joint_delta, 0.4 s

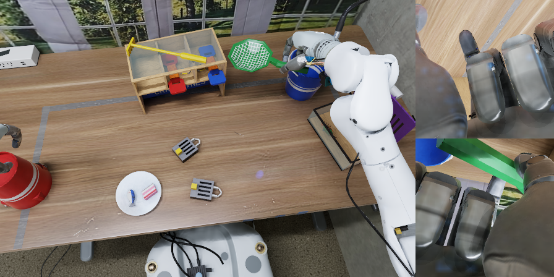R joints -40 -32 -9 -115 -58 -31 59, 632 -275 225, 17 12 -98, -87 48 -9, 15, tips -53 -149 231, -51 -173 232, -23 -143 136, -2 -144 133, 17 -150 125. L joints 72 63 -28 -107 32 -34 -48, 473 415 218, 7 27 -96, 99 -12 4, 35, tips -79 141 220, -80 187 221, -45 148 126, -24 151 123, -4 157 116. Camera 158 3 772, 46 -6 -89, -15 -99 -1

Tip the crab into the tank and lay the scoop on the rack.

R579524453604544554464485t500500500i500500500 L518488471521497473505499t500500500i500500500
